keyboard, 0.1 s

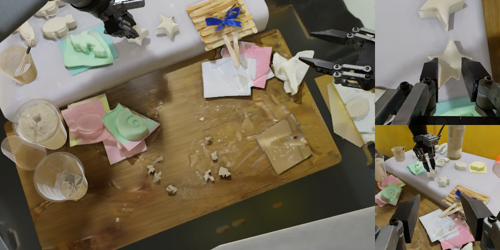R 204 662 337, -84 34 42, 44 0 90, 49. L -110 835 463, 37 93 9, 24 1 -97, 25. Camera 920, 0 96 29, 100 0 0

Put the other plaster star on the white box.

L> f3 w1 x15
